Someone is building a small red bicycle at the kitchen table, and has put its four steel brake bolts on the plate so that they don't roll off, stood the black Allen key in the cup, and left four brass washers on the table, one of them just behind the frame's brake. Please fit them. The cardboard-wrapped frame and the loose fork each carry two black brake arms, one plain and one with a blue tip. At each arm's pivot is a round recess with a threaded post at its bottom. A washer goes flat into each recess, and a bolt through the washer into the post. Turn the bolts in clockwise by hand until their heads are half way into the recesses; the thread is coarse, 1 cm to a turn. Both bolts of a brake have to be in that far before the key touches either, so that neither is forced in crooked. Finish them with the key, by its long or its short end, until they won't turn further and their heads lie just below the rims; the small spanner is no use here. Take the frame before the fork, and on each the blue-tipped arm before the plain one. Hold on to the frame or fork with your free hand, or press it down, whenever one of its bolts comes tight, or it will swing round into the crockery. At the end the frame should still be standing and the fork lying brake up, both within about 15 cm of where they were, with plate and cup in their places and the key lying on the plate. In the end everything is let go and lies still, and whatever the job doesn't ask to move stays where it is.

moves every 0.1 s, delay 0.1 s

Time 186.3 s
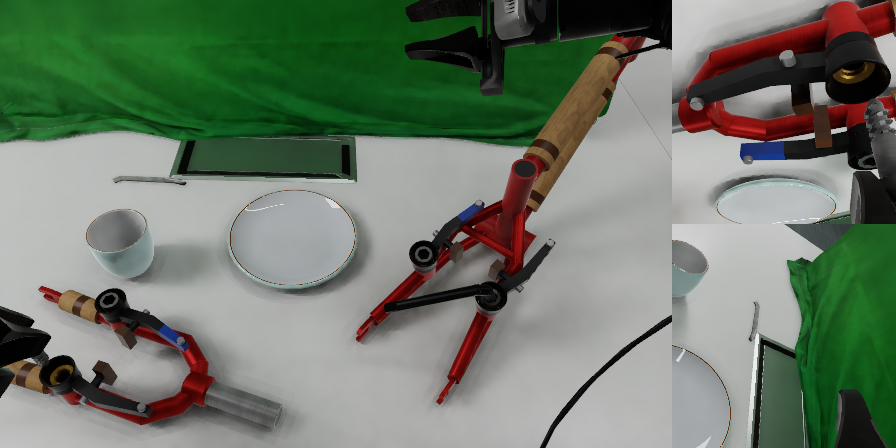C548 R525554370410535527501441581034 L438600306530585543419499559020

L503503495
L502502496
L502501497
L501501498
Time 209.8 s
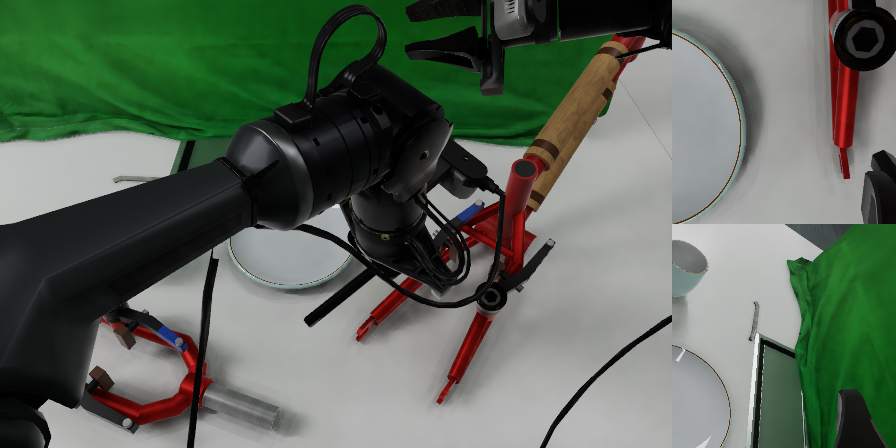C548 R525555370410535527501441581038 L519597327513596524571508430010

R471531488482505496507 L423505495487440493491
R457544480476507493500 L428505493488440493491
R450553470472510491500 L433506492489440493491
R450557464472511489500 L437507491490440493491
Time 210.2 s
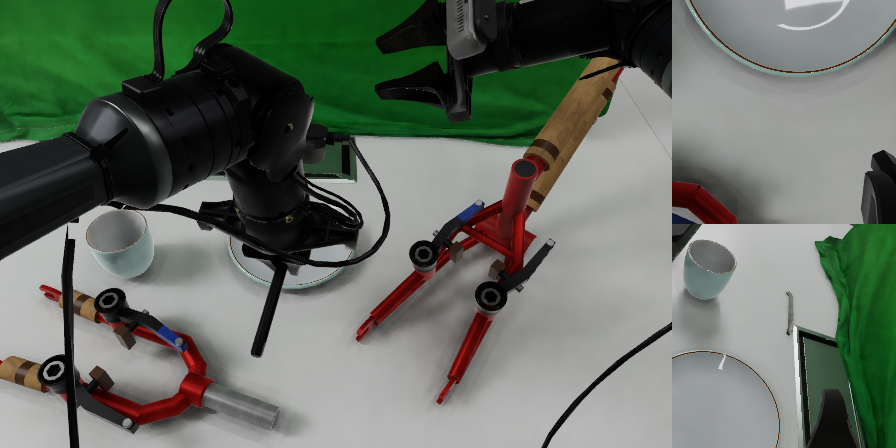C548 R516565365414546524503458591048 L493598327505598518600496492010

R456557459474512487500 L441507490491439493491
R460556456477512487500 L443507490492439493491
R466554452480512486500 L447507491493439493491
R470552449482512486500 L449506492493439493491
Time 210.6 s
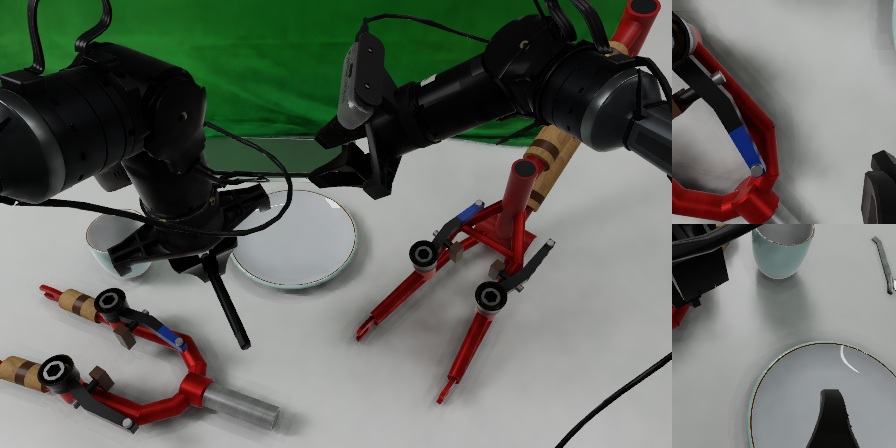C548 R501585350426565517510485598048 L474599326502599514581491558010

R475550443485512486500 L452506493494439493491
R478550439488513486500 L454506494494439493491
R482547435491512487500 L459507495495444494491
R486545432493511487500 L464508496495449495491
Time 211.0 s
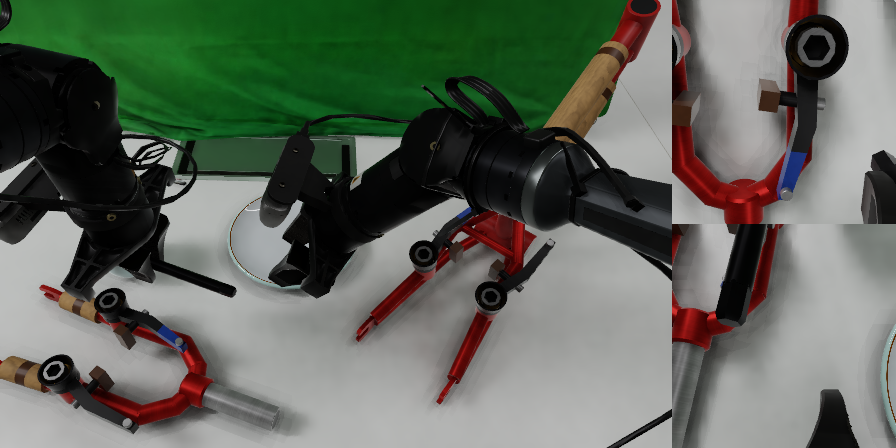C548 R493603329440579512521500598048 L457601327500599511524489596010

R491540433496509489500 L476509495495465496491
R495535435498507491500 L487509494495479498491
R498525451500505495500 L495509493495490499491
R499516465501504498500 L499507492495496499491
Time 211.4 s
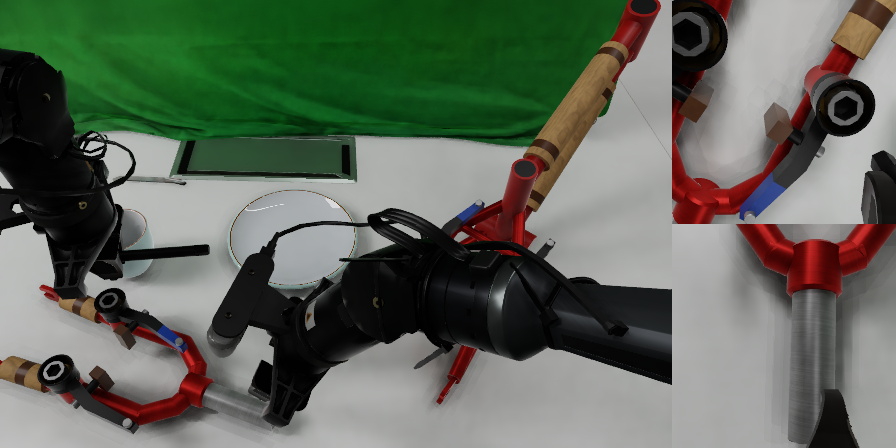C548 R491616305454588512530503595048 L449602328500599510485490598010

R499506484 L499506492496498499491
R498501495 L500505492496499500491
R498499500 L500505492496499500491
R498498500 L500505492496500500491
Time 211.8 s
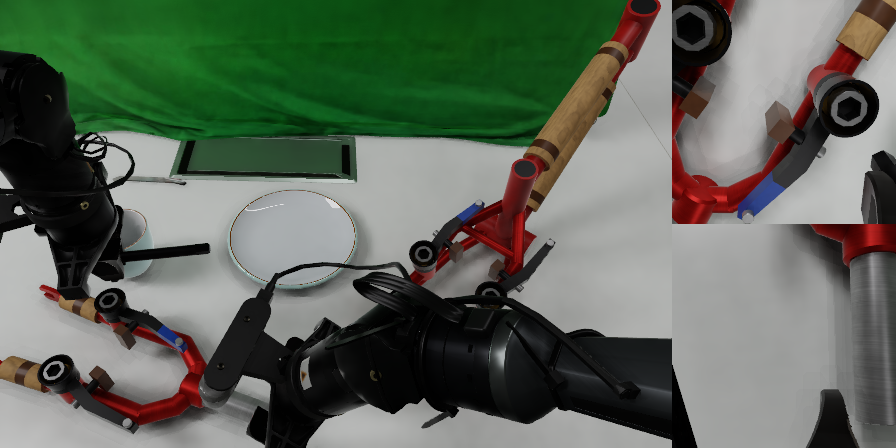C548 R491619298455588514533502594048 L449602328500600510483490598010

R498499500 L500505492497500500491
R498499500 L500504494
L500502496
hold
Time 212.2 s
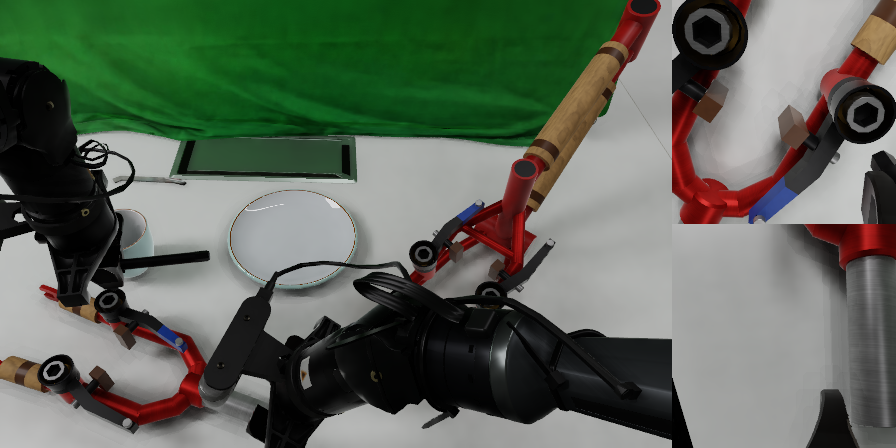C548 R491619299455588514533501594048 L449604326500600507483493598010

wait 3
R499504501
R497508501
R494517502
R491526502
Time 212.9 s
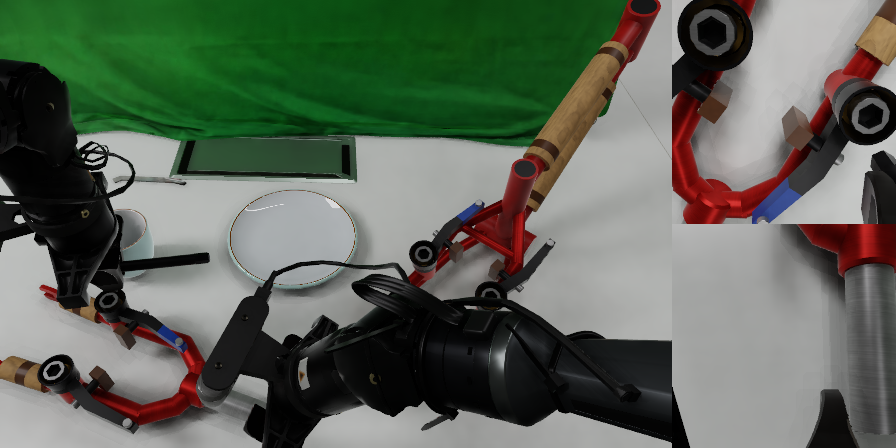C548 R490619299454587516533500594048 L449604326500600507483493598010

R490530502
R489529502
R489521503
R491514503
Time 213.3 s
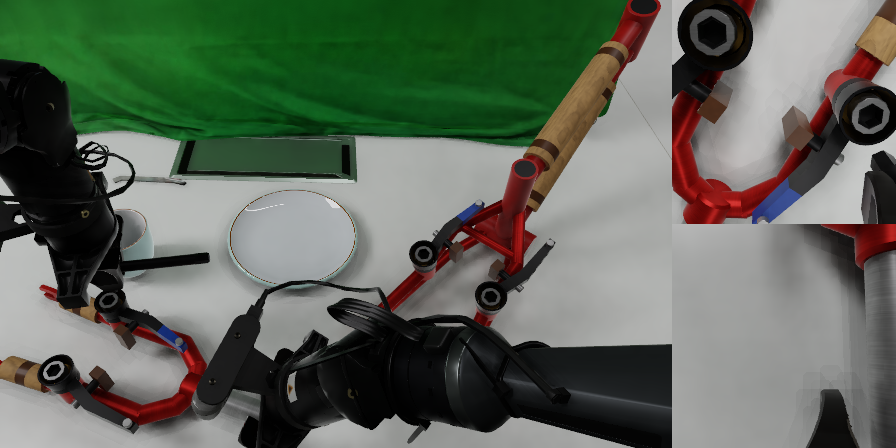C548 R488628299455588515533500594048 L449604325500600507483493598010

R494508502
R496506501
R498507500499501499469
R499507499499501499469
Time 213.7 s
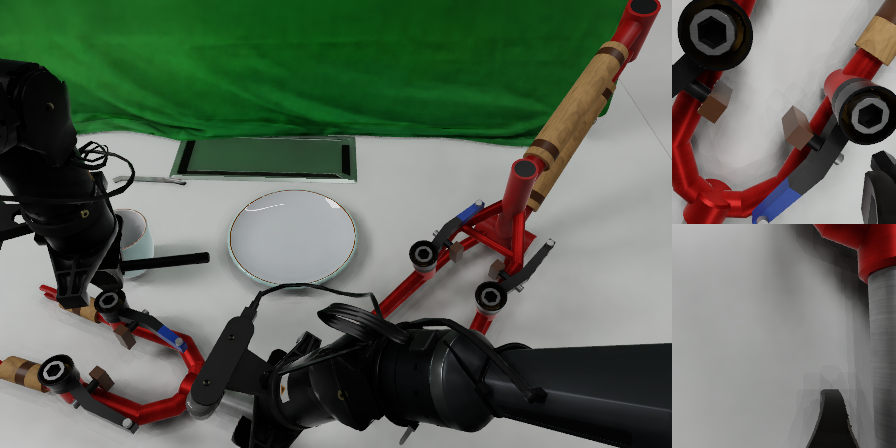C548 R486629300454587516533500594042 L449604325500600507483493598010

R499507499499500498483
R500507499499500498493
R500506499499500499493
R501506499499500499493
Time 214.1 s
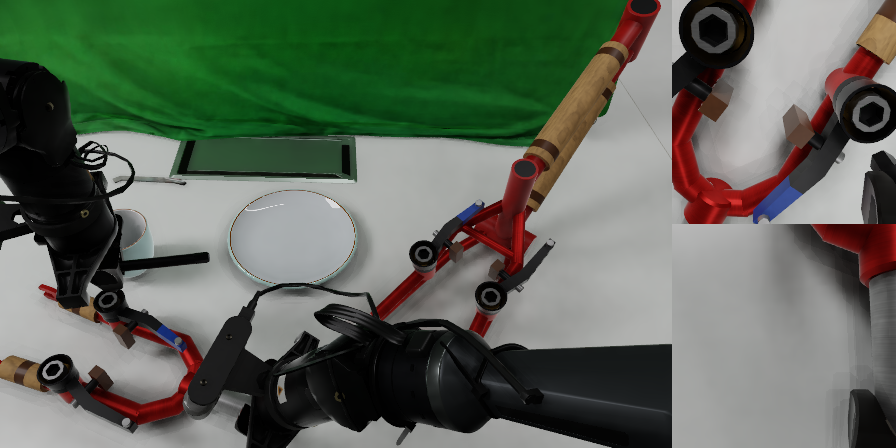C548 R486629300454587516533500594025 L449604326500600507483493598010

R501506499
R501506499
R501505499
R501505499
R501506499
R501506499
R501505499
R501505499
R501505499 L498502501499500500491
R501505499 L496504501498501500491
R501505499 L492509502496502501491
R501505499 L490514502495502501491
R501506499 L492513502496502501491
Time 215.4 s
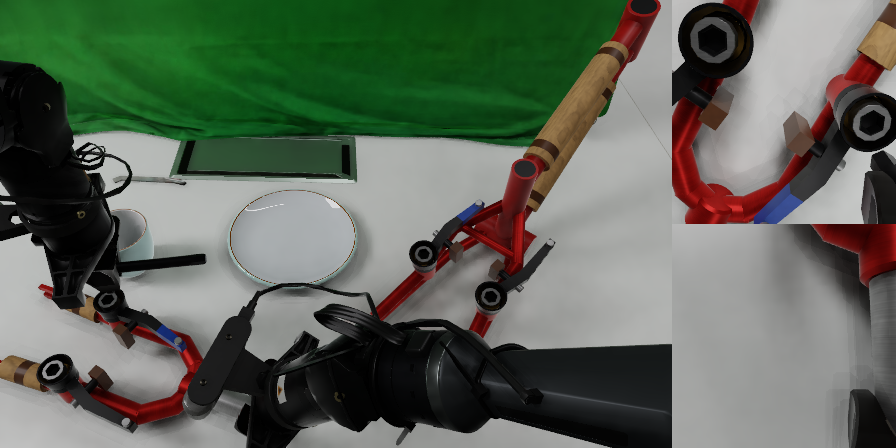C548 R486629300454587516533500594025 L448605325500600505483495598010

R501505499 L494509503497502501491
R501505499 L497505503
R501505499 L498504503
R501505499 L498502503
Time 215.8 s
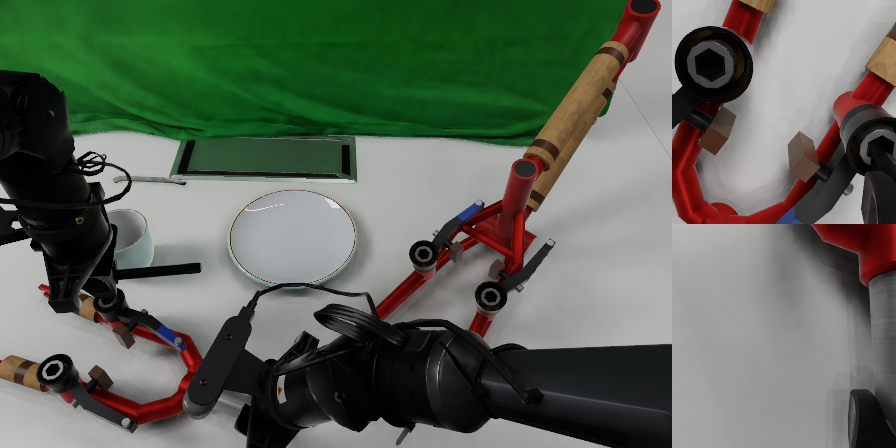C548 R486629300454587516533500594025 L446608325500600502485498599010

R501505499 L498501503
R501506499 L498501503
R501505499 L499501503
R501505499 L499501502
R501505499
R501505499
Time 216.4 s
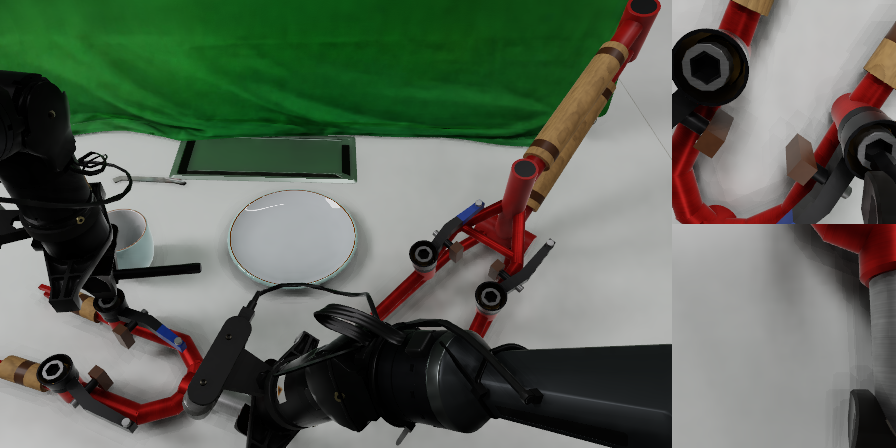C548 R486629300454587516533500594025 L446608326500600501485499599010

R501506499
R501505499 L500500501
R501505499 L499500502
R501505499
R501505499
R501505499 L500502499
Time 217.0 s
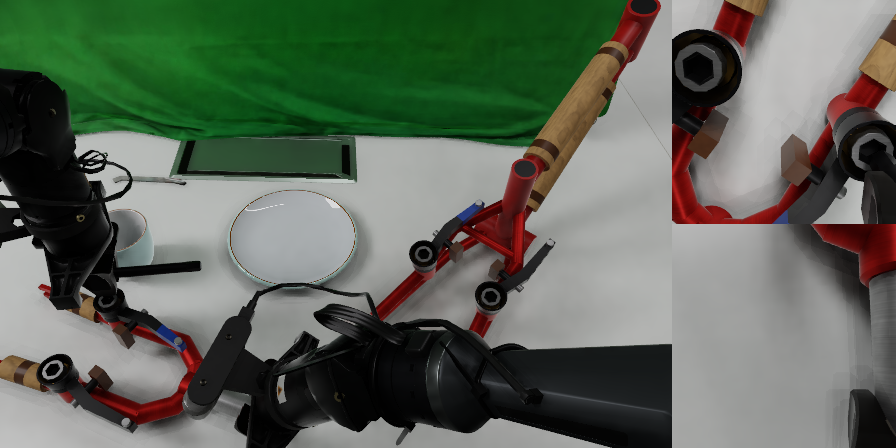C548 R486629300454587516533500594025 L446608326500600502485498599010

R501505499 L500504499
R501505499 L500506499498500500491
R501505499 L500507498
R501506499 L500506499
R501505499 L500503499
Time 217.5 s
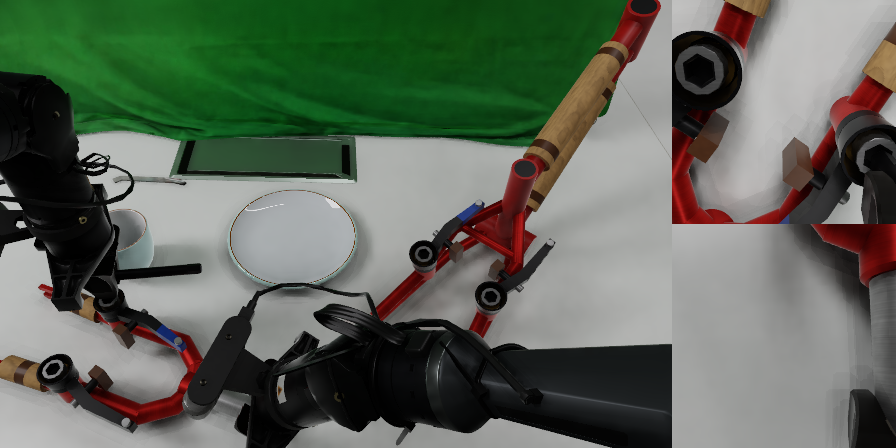C548 R486629300454587516533500594025 L446609326500600500485500599010

R501505499 L500506499
R501505499 L500508499
R501505499 L500508499
R501505499 L500506499
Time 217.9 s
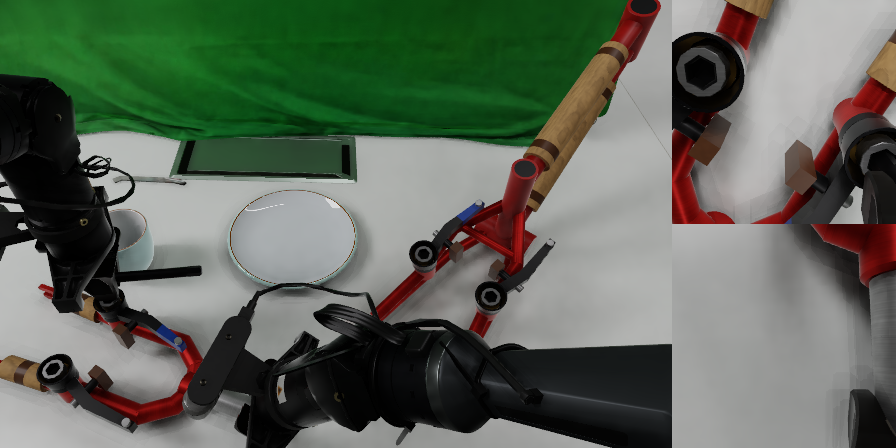C548 R486629300454587516533500594025 L446610326500600499485501599010

R501505499 L500504500
R501505499 L500504499
R501505499 L500504499
R501505499 L500503499
R501505499 L500502500
